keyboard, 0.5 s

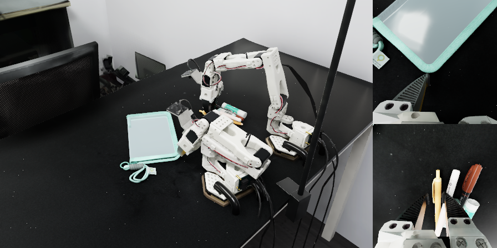R 71 561 869, -3 100 3, 49 -1 87, 20. L -4 560 679, -38 85 36, 61 -6 79, 114. Camera 587, 0 58 81, 100 0 0

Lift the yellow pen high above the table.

R> a2 f13 w1 i1 j1 x1
